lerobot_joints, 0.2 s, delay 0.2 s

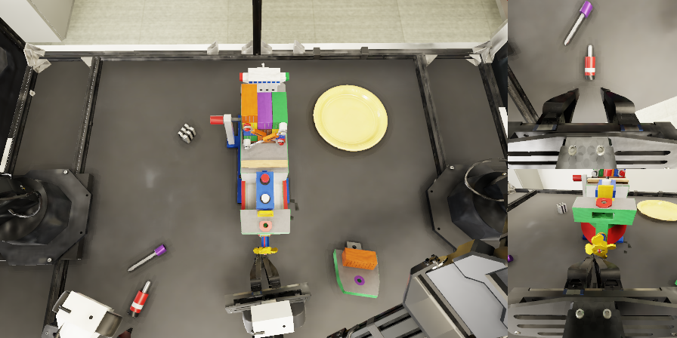R joints 33 54 -19 -61 100 130, -86 -1 58, 95 13 -29, 14 -99 0, 0. L joints -58 7 31 18 64 -134, -215 262 61, 31 -13 -94, -39 -92 0, 37. Camera -119 9 684, 32 0 -95, -1 -100 -1
{"right_j1.pos": 33.4, "right_j2.pos": 54.5, "right_j3.pos": -18.8, "right_j4.pos": -61.2, "right_j5.pos": 99.8, "right_j6.pos": 129.7, "right_grip.pos": 0, "left_j1.pos": -57.8, "left_j2.pos": 7.5, "left_j3.pos": 31.3, "left_j4.pos": 17.7, "left_j5.pos": 64.2, "left_j6.pos": -133.7, "left_grip.pos": 58}

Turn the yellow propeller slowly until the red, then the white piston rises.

{"right_j1.pos": 33.9, "right_j2.pos": 53.7, "right_j3.pos": -17.0, "right_j4.pos": -60.9, "right_j5.pos": 99.5, "right_j6.pos": 131.0, "right_grip.pos": 0, "left_j1.pos": -57.8, "left_j2.pos": 7.5, "left_j3.pos": 31.3, "left_j4.pos": 17.7, "left_j5.pos": 64.2, "left_j6.pos": -133.7, "left_grip.pos": 56}
